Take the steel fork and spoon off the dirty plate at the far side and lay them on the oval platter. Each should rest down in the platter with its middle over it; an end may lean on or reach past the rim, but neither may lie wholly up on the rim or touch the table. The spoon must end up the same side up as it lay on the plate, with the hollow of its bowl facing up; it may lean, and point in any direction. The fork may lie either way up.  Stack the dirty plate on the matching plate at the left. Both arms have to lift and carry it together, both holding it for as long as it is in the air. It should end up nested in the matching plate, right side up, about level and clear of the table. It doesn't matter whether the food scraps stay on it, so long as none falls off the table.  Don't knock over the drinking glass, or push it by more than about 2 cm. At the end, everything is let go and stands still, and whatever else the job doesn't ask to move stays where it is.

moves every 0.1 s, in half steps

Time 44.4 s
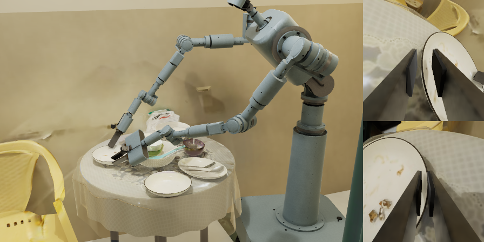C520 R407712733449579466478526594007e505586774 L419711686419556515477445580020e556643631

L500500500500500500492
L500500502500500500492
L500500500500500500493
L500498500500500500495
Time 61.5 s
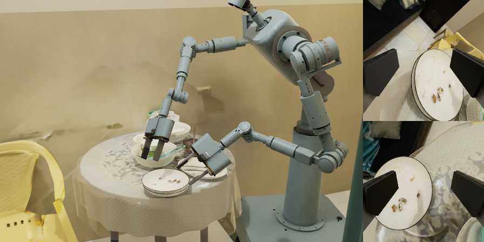C520 R465692653473580446434526571082e509585768 L503692613422556472440444557077e637663589

hold
hold
hold
hold
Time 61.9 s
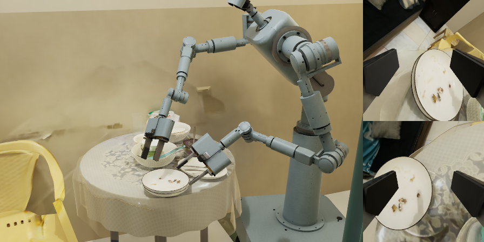C520 R465692653473580446434526571082e509585768 L503692613422556472440444557077e637663589

hold
hold
hold
hold
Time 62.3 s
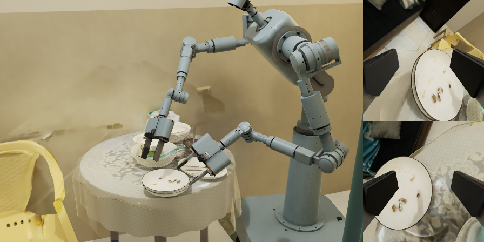C520 R465692653473580446434526571082e509585768 L503692613422556472440444557077e637663589

done
